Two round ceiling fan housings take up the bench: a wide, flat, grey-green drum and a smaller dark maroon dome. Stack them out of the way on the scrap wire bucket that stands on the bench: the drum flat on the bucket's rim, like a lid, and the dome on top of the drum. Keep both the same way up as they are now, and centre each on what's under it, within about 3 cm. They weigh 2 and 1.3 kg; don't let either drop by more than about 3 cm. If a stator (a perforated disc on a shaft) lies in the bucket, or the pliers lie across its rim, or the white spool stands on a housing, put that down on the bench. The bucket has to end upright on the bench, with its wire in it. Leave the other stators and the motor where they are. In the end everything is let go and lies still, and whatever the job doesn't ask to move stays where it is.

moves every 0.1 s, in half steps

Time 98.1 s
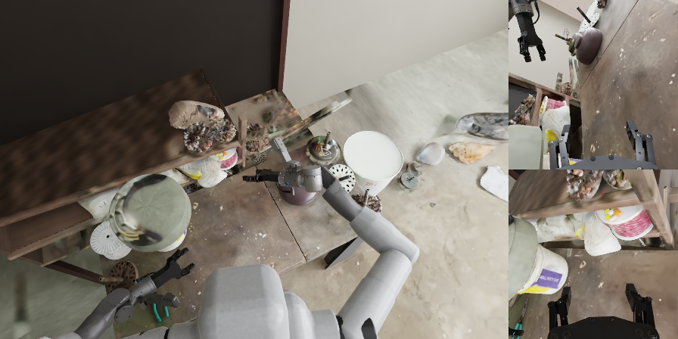C560 R488744383422553534561552560073e595714302 L434769311574524563516585449073e366690223

R564526523509502487500 L548522522478498496500
R571530521511498483500 L550528530470494494500
R557524520507502488500 L537516519482498495500
R557520520507502488500 L533514517482496497500
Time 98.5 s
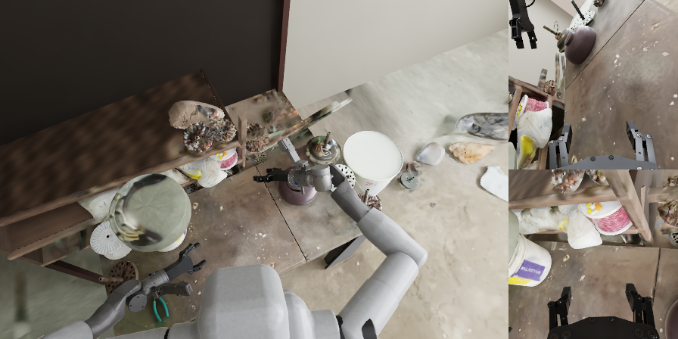C560 R498748385425556536563543565073e599711299 L443773316572532561521574436073e364694230

R570528523509500483500 L536526527470490496500
R558522522505502486500 L531512516482498495500
R557520520505502486500 L527512516484498497500
R570526523507500481500 L526526524472490496500
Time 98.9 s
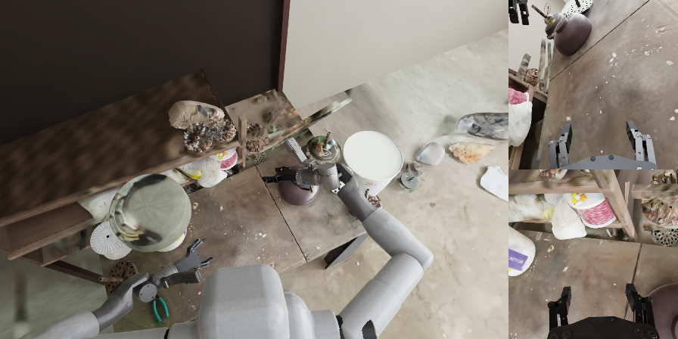C560 R507752387430562536565533568073e601709298 L449778321570540559528560425073e364697236

R558522522505502484500 L525512516484494497500
R554520522505502484500 L523512516482496497500
R568526523506498478500 L526524522470490496500
R578528528504500474500 L532524527470488496500
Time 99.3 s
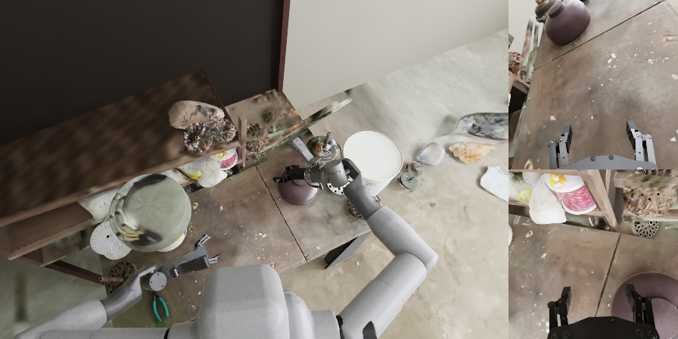C560 R518756390437569537567523571073e602706298 L454782325568548555536544418073e364700244

R574524530504502474500 L534524523470488496500
R566522527502502474500 L535524521470490496500
R562522527500502474500 L535526521470490496500
R554522524498502474500 L537528521470488496500e514534549
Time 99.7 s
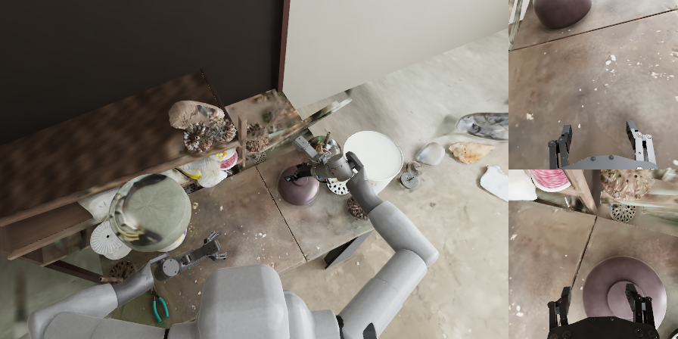C560 R529761394450579536569510572073e600703300 L462788329565558549545522414073e366705255

R552524524498502474500 L539530521470488498500e518536552
R541522521500502480500 L535530517474488498500
R531522516499504486500 L529526516482492499500
R527520512499504490500 L523524514486494499500
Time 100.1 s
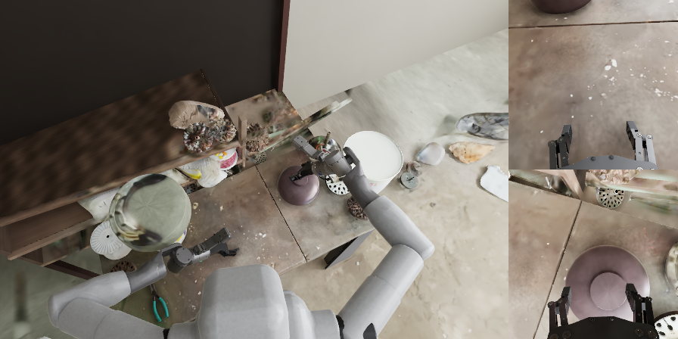C560 R534765397460585535569504572073e598701303 L470793333563565543552506415073e369711265

R523518510501502492500 L515520511490494501500
R521512510500502494500e498486504 L508512507494498502500
R517510507e500486504 L506512506496498500500
R519508511502504494500 L503512508
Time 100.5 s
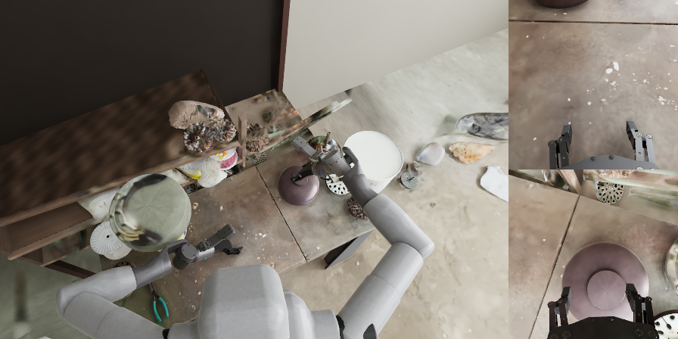C560 R535767397462586534569503572073e597700304 L473796334562567541554502416073e371713269

R517510509502504496500 L504512504
R516510507 L502512504498500502500
R516512507 L504512506496498502500
R517514507 L504510506
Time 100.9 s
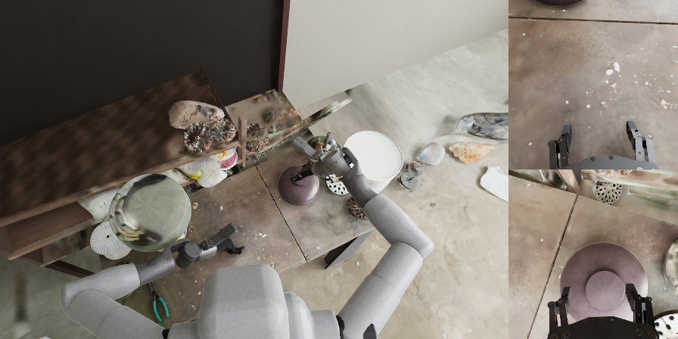C560 R535768397462586534569502572073e597700304 L474798335562568540554500416073e373715271

R516512507 L502508506
R516510505 L498508502
R516508505e500492500 L496504502
R516506505e500492500 L494504502
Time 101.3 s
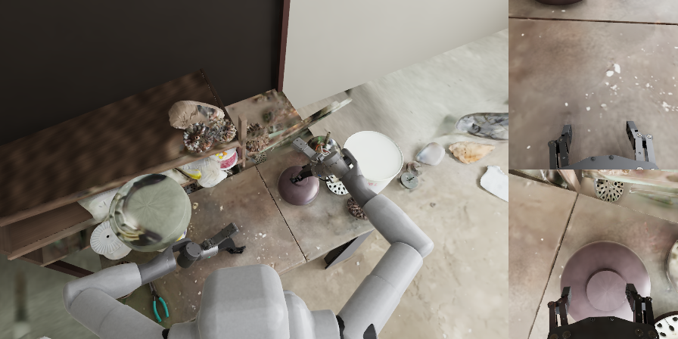C560 R535770397462586533569503572073e597700304 L475798335562568540554500416073e373715272

R517502509502502494500 L494504502
R517500509 L494502502
R510502505 L496502500
R506500502 L496502500
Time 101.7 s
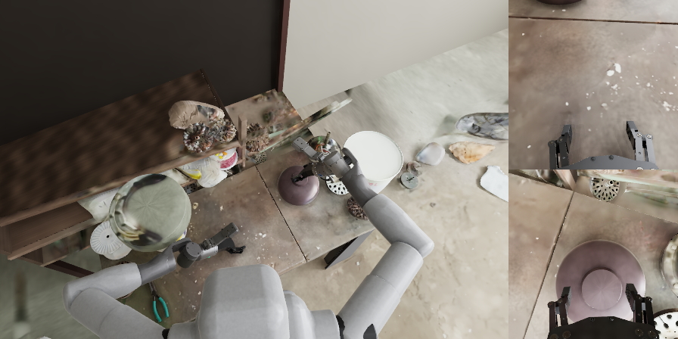C560 R537770398464587535570501571073e597699304 L475798335562568540554500416073e373715272

R504500502 L496502500
hold
hold
hold
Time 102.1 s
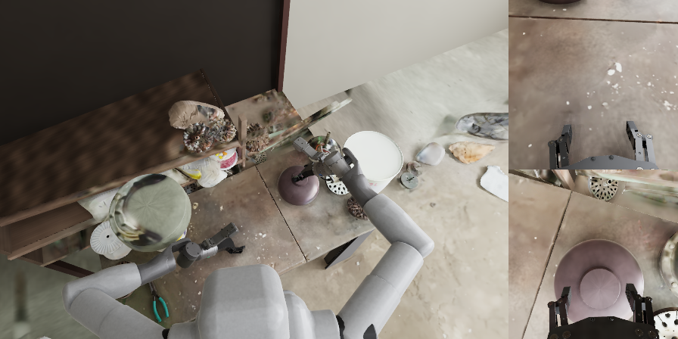C560 R537770398464587535570500571073e597699304 L474798336561568540555501416073e373715272

hold
R502516502
R506532502
R506530498
R502526496
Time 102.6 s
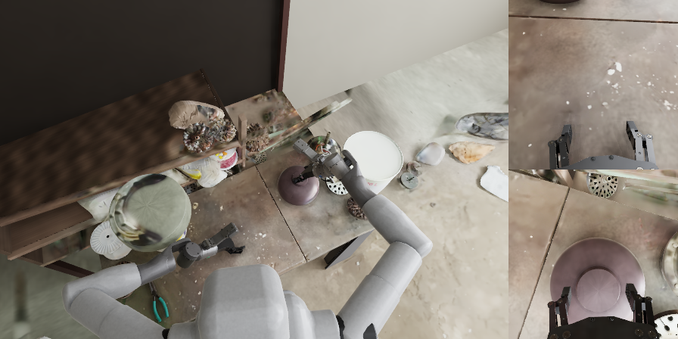C560 R538773399464587535570500571073e596700305 L474799335561568540555501416073e373715272

R500524500
R500528498
R502520498498502500500
R500518498
